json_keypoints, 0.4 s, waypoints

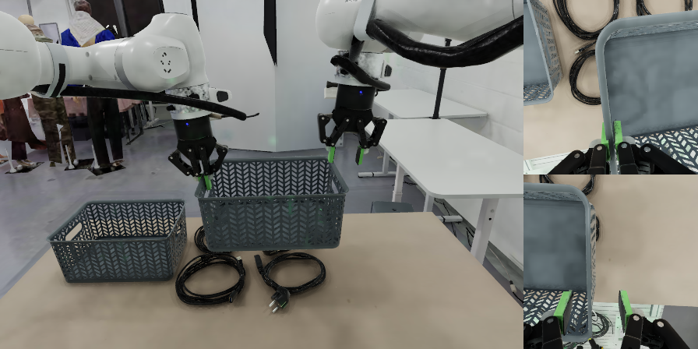R 553 -235 320, 1 9 -100, 0 -100 -9, 50. L 554 74 269, 0 -10 -99, 0 -99 10, 5. Camera -140 -63 569, 93 1 -37, 0 -100 -3
{"right": {"points": [552.0, -245.7, 439.9, 553.0, -199.8, 323.6, 553.1, -269.6, 317.1]}, "left": {"points": [554.3, 86.0, 388.0, 554.5, 61.2, 269.9, 554.5, 85.8, 267.3]}}

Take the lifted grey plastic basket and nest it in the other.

{"right": {"points": [553.5, -248.7, 471.2, 554.0, -200.3, 355.1, 554.1, -275.4, 348.3]}, "left": {"points": [569.7, 136.7, 387.6, 569.3, 115.1, 269.1, 569.4, 135.3, 267.2]}}
